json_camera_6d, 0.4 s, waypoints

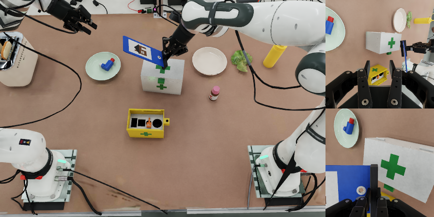R 16 -235 1021, -51 52 68, 85 20 48, 14. L -302 -336 950, 68 34 65, 74 -28 -62, 44. Camera 1070, 0 -44 -90
{"right": {"position": [0.016, -0.235, 1.021], "rotation": [-0.113, -0.828, 0.549, 0.851, 0.205, 0.484], "gripper": 0.014}, "left": {"position": [-0.302, -0.336, 0.950], "rotation": [0.030, -0.899, 0.436, 0.736, -0.275, -0.619], "gripper": 0.044}}

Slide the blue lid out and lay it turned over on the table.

{"right": {"position": [0.017, -0.235, 1.003], "rotation": [-0.107, -0.852, 0.513, 0.664, 0.322, 0.674], "gripper": 0.000}, "left": {"position": [-0.233, -0.302, 0.956], "rotation": [0.004, -0.908, 0.418, 0.550, -0.347, -0.760], "gripper": 0.045}}
